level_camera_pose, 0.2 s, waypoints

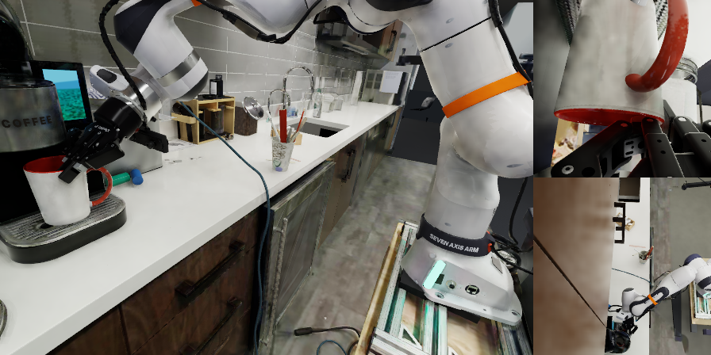R -340 210 424, -39 60 -70, 90 7 -44, 10. Camera 554, 4 40 92, 100 -9 0
R415553356461560430590507456010

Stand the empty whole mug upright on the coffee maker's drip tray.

R415553356461561430590507456000
